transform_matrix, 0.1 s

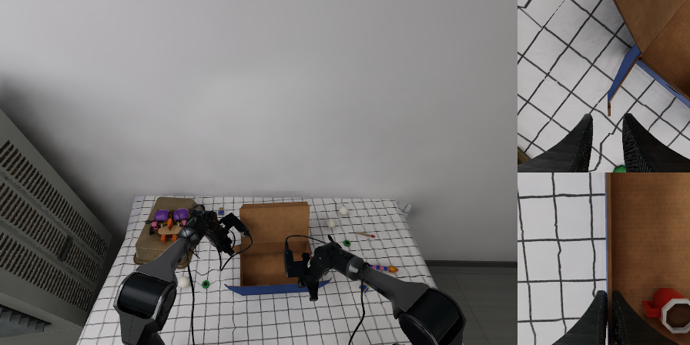R 222 -94 87, -2 21 -98, 100 7 -1, 3. L 341 175 118, 13 -15 -98, -73 -68 0, 21. Camera -67 48 936, 69 1 -73, 1 -100 0
right matrix: -0.065 0.998 -0.019 0.222 0.975 0.068 0.212 -0.094 0.213 -0.005 -0.977 0.087; gripper: 0.003
left matrix: 0.665 -0.735 0.134 0.341 -0.719 -0.678 -0.152 0.175 0.203 0.004 -0.979 0.118; gripper: 0.021

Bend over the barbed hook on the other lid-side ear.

right matrix: -0.064 0.998 -0.024 0.220 0.977 0.068 0.204 -0.097 0.205 -0.010 -0.979 0.077; gripper: 0.000
left matrix: 0.671 -0.731 0.125 0.340 -0.716 -0.682 -0.151 0.174 0.195 0.012 -0.981 0.111; gripper: 0.022
